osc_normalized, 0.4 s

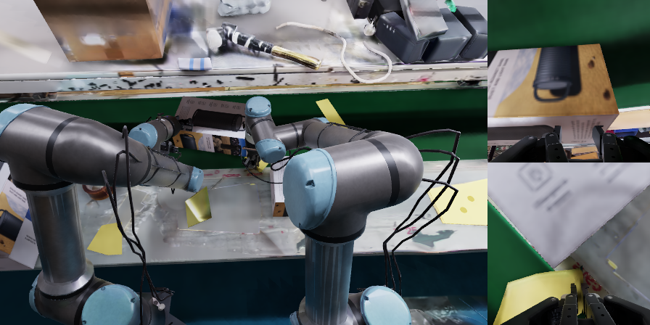R 523 -31 29, -1 0 -100, -78 62 0, 9. L 675 243 112, 77 -19 -60, 24 97 0, 44. Camera -96 10 972, 56 0 -83, 0 -100 0

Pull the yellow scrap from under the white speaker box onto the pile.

[-0.014, 0.013, 0.000, 0.000, -0.002, -0.005, 1.00, 0.003, 0.000, 0.001, 0.000, 0.000, 0.000, 0.00]
